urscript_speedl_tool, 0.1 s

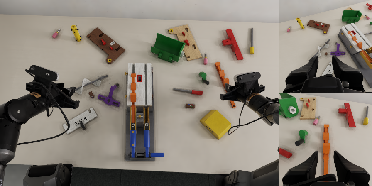R 360 785 353, -16 68 71, 98 1 21, 36. L -234 622 271, 25 75 62, 93 0 -38, 33. Camera 840, -1 93 38, 100 1 0

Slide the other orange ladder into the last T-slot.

speedl(in_tool([0.006, -0.001, 0.038, 0.00, 0.00, 0.00]), a=5) # right
rq_move(157) # right
speedl(in_tool([0.000, 0.000, 0.000, 0.00, 0.00, 0.00]), a=5) # left
rq_move(166) # left
